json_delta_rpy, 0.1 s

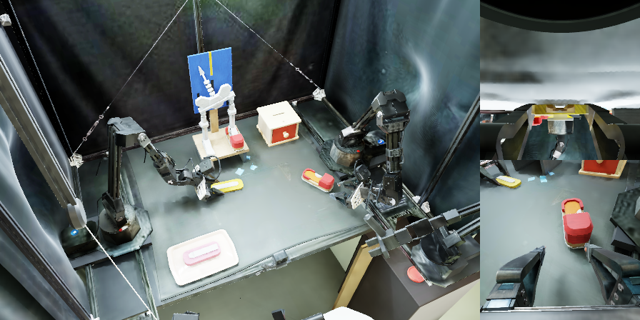R -154 -321 52, 78 46 -42, 47 -88 -9, 60. L 58 74 9, -10 -82 -57, 99 -12 -1, 51. Camera -826 349 1153, 63 -26 -73, -38 -92 0

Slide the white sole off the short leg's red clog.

{"right": {"position": {"x": 1.9, "y": -1.6, "z": 0.4}, "rotation": {"roll": -0.2, "pitch": -0.5, "yaw": 0.0}, "grip": 0.95}, "left": {"position": {"x": 0.0, "y": 0.0, "z": 0.6}, "grip": 0.62}}
